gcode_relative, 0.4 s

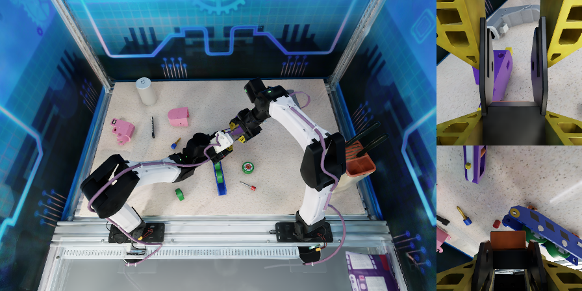R 330 -67 169, -1 50 -87, -76 -57 -32, 40. L 314 -28 139, 64 -65 -40, -77 -56 -31, 40. Camera -164 -8 951, 49 1 -87, 0 -100 -2

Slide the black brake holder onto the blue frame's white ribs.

T1 G91 G1 X-0.3 Y0.4 Z-0.2 A0.0 B0.0 C0.0 S30.7
T2 G91 G1 X0.0 Y0.0 Z0.0 A0.0 B0.0 C0.0 S27.0
